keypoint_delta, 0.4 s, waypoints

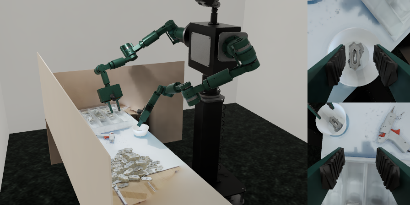R -255 767 1950, 31 89 -33, -86 11 -51, 45. L -89 831 1890, -42 86 28, 24 -19 95, 41. Camera 916, 0 34 94, 100 0 0

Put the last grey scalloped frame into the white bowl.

R500500500504500503496501498 L521460465527536432534508437
